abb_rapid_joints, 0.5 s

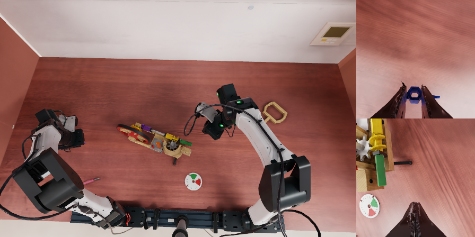R joints 16 104 80 -59 -26 -40, 325 -75 131, -3 45 -89, 84 -47 -26, 0. L joints 38 105 66 -43 2 23, 283 460 51, 14 6 -99, 25 -97 -2, 15. Camera 47 17 934, 38 2 -93, 4 -100 -1
T_ROB_R: MoveAbsJ [15.9,104.1,80.0,-58.9,-25.8,-39.7], vmax, fine, tool0;
T_ROB_R: g_MoveTo 0.0;
T_ROB_L: MoveAbsJ [38.0,105.1,65.6,-42.6,2.0,23.2], vmax, fine, tool0;
T_ROB_L: g_MoveTo 15.4;

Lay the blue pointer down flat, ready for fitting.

T_ROB_L: MoveAbsJ [53.2,93.8,44.5,-16.0,19.3,35.0], vmax, fine, tool0;
T_ROB_L: g_MoveTo 0.0;
